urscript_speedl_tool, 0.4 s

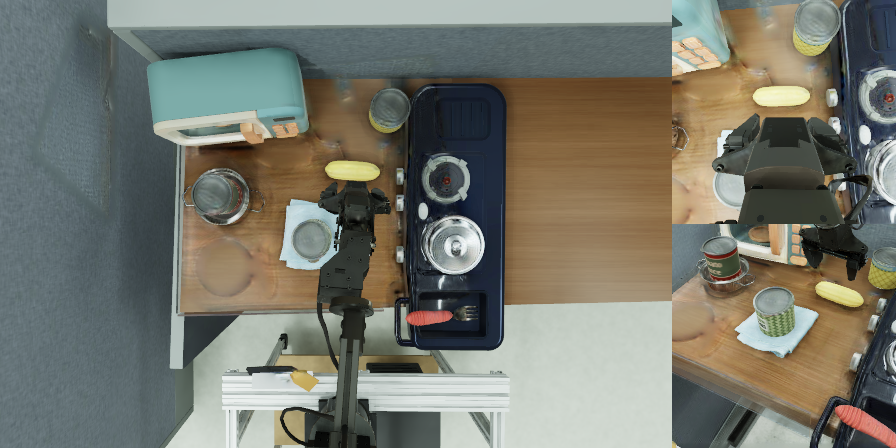R 15 641 32, 3 92 38, 100 1 -9, 51. Camera 748, -2 100 -2, 100 2 0

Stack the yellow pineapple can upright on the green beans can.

speedl(in_tool([0.083, 0.039, 0.069, -0.04, 0.01, 0.11]), a=5)
rq_move(2)
